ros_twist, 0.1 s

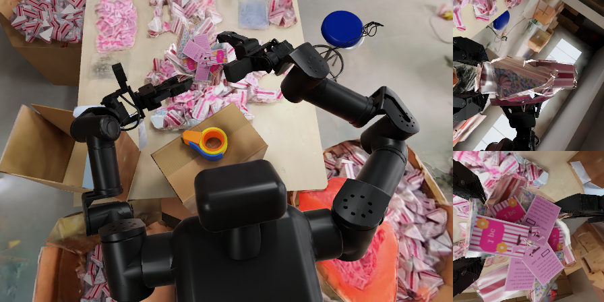R 590 -38 526, 56 55 -62, 64 19 75, 74. L 527 65 507, 32 -95 -1, -75 -26 60, 31. Camera 3 27 1342, 30 -4 -95, -15 -99 0

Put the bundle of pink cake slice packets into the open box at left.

right_twist: {linear: {x: 0.000, y: 0.000, z: 0.000}, angular: {x: 0.00, y: 0.00, z: 0.00}}
right_gripper: {position: 0.040}
left_twist: {linear: {x: 0.000, y: 0.000, z: 0.000}, angular: {x: 0.00, y: 0.00, z: 0.00}}
left_gripper: {position: 0.000}
